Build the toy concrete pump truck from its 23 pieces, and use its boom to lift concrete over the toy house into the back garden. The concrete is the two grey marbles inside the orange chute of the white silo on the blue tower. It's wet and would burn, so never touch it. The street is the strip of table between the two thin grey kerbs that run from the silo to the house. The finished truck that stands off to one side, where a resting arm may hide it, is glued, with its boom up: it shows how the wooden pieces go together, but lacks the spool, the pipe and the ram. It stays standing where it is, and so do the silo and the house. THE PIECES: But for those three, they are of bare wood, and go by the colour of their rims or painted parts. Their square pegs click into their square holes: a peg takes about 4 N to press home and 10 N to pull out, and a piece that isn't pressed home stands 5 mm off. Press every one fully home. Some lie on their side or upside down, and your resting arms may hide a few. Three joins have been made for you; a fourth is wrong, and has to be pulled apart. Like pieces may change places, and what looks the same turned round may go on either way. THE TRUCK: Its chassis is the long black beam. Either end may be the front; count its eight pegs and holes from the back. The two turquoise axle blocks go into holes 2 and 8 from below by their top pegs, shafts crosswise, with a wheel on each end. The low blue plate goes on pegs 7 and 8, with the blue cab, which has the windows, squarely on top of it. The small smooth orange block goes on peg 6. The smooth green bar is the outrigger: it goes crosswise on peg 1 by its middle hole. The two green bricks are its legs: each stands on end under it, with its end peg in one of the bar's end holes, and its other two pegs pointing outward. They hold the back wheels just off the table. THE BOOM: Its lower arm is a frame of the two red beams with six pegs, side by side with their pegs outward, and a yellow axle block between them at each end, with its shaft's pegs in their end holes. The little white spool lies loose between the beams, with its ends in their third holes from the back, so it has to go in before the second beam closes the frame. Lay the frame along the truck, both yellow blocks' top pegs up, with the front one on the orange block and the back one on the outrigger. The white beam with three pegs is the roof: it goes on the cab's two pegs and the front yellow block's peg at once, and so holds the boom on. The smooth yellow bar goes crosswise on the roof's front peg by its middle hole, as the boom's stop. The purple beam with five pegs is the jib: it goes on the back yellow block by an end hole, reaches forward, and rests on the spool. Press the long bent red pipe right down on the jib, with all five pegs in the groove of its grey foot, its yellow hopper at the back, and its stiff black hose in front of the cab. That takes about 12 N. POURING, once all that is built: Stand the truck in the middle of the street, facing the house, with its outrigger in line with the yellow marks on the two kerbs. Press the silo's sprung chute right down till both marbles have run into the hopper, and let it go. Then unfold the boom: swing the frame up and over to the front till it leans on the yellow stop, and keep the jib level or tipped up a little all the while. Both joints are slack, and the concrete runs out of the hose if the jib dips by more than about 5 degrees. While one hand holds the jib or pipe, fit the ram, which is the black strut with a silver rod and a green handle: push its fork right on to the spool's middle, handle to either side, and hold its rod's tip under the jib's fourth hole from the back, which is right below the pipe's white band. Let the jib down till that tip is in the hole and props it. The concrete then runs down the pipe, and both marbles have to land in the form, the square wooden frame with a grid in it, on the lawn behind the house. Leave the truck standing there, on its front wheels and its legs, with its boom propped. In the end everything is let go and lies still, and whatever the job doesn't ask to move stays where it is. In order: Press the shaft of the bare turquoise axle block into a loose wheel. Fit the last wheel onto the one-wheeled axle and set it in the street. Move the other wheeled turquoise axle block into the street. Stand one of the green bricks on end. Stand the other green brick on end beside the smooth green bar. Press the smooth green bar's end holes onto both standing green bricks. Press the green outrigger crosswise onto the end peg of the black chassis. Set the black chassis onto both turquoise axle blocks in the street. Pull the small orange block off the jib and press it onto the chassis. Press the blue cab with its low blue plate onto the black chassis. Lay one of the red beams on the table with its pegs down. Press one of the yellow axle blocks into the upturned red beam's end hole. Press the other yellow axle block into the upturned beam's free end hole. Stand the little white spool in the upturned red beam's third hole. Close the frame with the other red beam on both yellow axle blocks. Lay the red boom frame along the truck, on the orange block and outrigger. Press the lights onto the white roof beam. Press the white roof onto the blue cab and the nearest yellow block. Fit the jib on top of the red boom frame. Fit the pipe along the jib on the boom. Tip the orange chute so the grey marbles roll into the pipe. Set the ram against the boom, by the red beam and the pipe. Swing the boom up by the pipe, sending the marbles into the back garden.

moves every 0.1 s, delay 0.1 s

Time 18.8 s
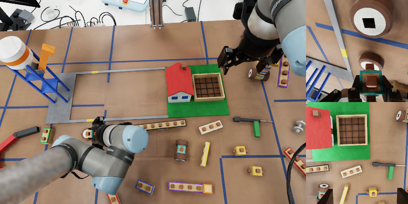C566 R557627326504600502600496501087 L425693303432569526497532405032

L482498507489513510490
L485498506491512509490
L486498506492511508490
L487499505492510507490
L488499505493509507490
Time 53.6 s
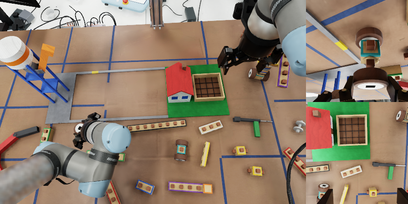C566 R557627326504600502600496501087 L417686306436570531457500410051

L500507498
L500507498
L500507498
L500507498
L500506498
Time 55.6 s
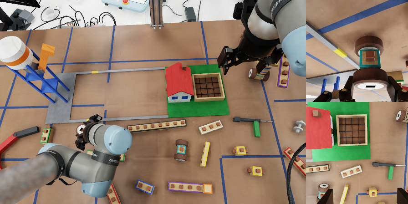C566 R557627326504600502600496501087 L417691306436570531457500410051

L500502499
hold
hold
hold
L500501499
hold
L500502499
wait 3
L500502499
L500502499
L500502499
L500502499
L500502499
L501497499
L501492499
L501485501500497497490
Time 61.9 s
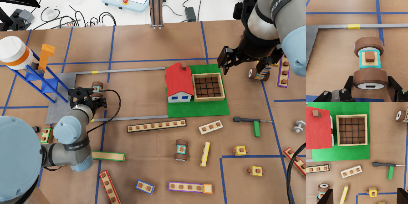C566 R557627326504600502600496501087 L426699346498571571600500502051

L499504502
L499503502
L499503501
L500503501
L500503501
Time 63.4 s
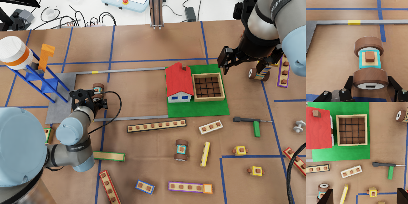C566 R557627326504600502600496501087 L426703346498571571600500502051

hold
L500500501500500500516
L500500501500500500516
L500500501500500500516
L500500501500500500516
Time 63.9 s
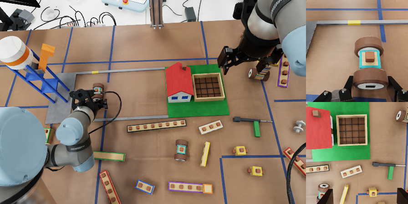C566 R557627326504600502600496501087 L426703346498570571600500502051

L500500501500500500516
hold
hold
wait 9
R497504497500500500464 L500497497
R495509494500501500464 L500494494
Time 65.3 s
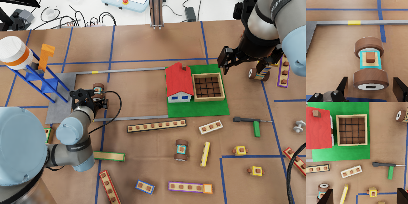C566 R557627326504600502600496501087 L426703347498570571600500502067

R494510494500501500464 L500493493
R492512491 L500492492
R491514490500501500477 L500492491
R490515489500501500493 L500491491
R489517488 L500491491
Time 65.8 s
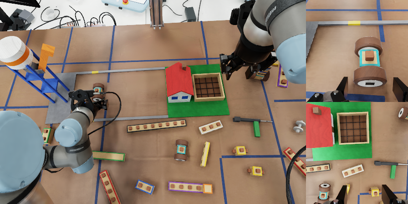C566 R555630324504600501600496500051 L426701345498570571600500502067

R489518488 L500491491
R489518487500501501500 L500491490
R490517488 L500491491
R489517488500502501500 L499492492
R489517488 L499494494
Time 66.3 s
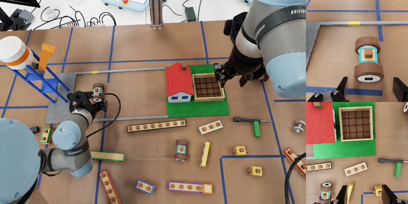C566 R552635321504600501600496499051 L427698342499570571600500502067

R488518488 L499495495
R488518487 L499496496
R488518487500502500500 L499496496
R488518487 L500496496
R488518487 L500496496
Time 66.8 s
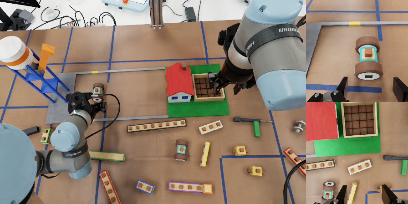C566 R548641317503600501600497497051 L426697341499570571600500502067

R489517488 L500496496
R489517488500501500500 L500497497
R490517488 L499498498
R489517488500502501500
R489518487
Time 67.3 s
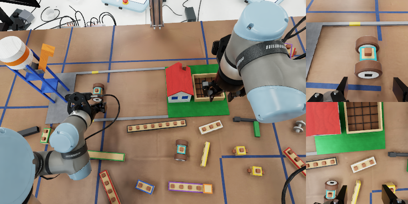C566 R545646314503600501600497496051 L427696340499570571600500502067

R489518487
R488518487
R488518487
R489517488500501500500
R489517488
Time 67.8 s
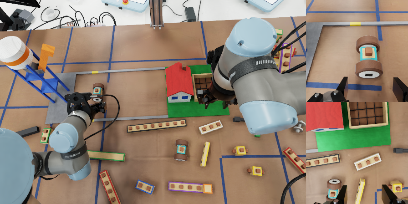C566 R542651310503600501600497494051 L426695340498570571600500502067

R489517488500502500500
R489518488
R489518488
R489518487500502501500
R489518487
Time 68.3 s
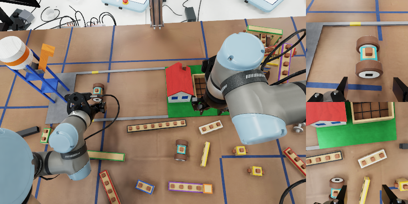C566 R538657307503600501600498493051 L426695340498570571600500502067

R489518487
R489517488
R489517488500501500500
R489517488
R488518488500502500500
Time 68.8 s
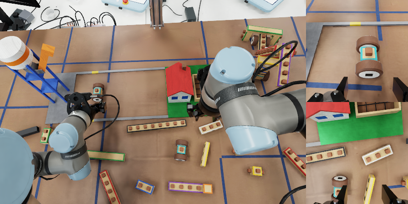C566 R535662303502600501600498491051 L426695340498570571600500502067

R489519487
R489519487
R489519487500502501500
R489519487
R489518488
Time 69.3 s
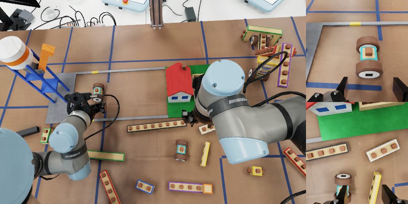C566 R532667300502600501599498489051 L426695340498570571600500502067

R489518488
R489518488499501500500
R489519487
R488519487499502500500
R488519487
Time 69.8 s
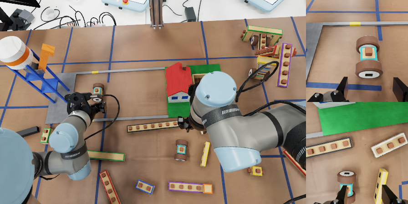C566 R528672296501600501599499488051 L426696340499570571600500502067

R488519487
R488519487
R489518488500501501500
R490518488
R490517489
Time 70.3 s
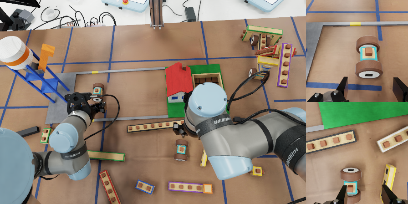C566 R525678293501600500599499487051 L426695340498570571600500502067

R491516489500502500500
R491515490
R492514490
R493513491
R493512492
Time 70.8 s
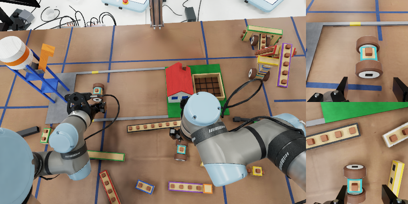C566 R522682290501600500599499485051 L426695340498570571600500502067

R494510493
R495509494
R495508494500501501500
R496508495
R496507495
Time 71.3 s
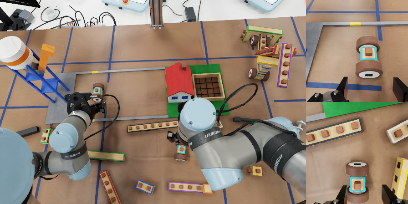C566 R520685288501600500599499485051 L426695340498570571600500502067

R496507495
R497505496
R497505496
R497505497
R497504497
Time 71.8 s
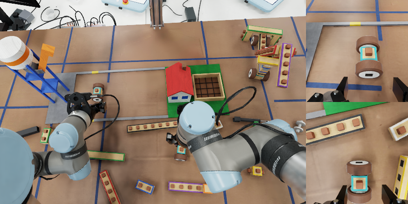C566 R519687287500600501599500484051 L426695340498570571600500502067

R497504497
R498504497
R498504497
R498504497
R498504497
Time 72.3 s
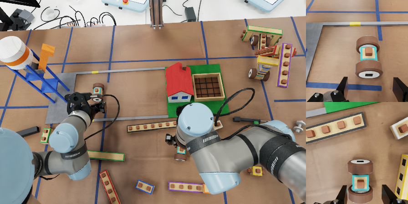C566 R519688286500600501599500484051 L426695340498570571600500502067

R497504497
R497504497
R497504497
R498504497
R498504497
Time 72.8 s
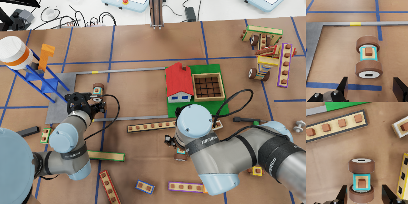C566 R518689285500600501599500484051 L426695340498570571600500502067

R499503498
R499502498
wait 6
R500504500
R500509501499501500500
R500512501
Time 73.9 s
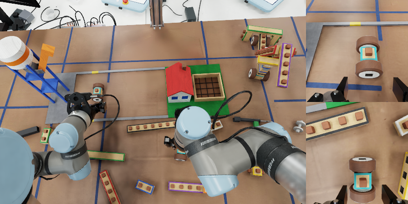C566 R518690285500600500599500484051 L426695340498570571600500502067

R500514501
R500514500
R500514500
R500513500
R500512501
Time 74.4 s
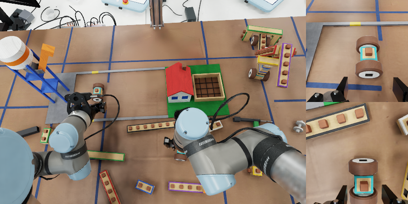C566 R517694285500600500599500483051 L426695340498570571600500502067

R500509501
R500508501
R500507500
R500507500
R500507500
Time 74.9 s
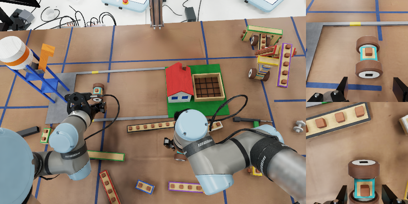C566 R517697285500600499599500483051 L426695340498570571600500502067

R500507500
R500506500
R500505500
R500505501
R500504501
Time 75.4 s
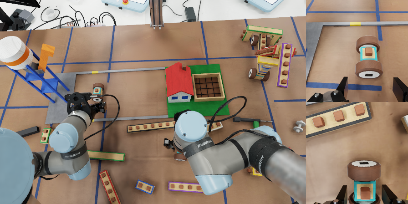C566 R517699285500600499599500483051 L426695340498570571600500502067

R500504501
R500504500
R500503500
R501503500
R500504500
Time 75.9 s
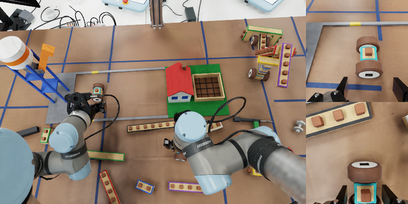C566 R517700285500600499599500483051 L426695340498570571600500502067

R500504500
R500504500
R500504500
R500504500
R500503501
